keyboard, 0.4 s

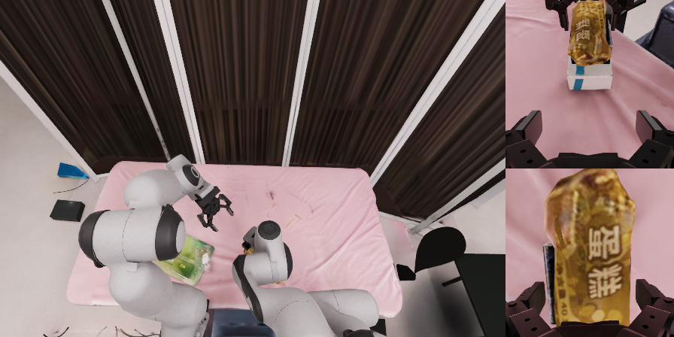R 58 1118 323, 0 100 0, 65 0 76, 82. L -109 1060 467, 57 67 -49, -65 0 -76, 85. Camera 1232, 1 82 57, 100 -1 0

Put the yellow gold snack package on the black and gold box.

R> r27 z3
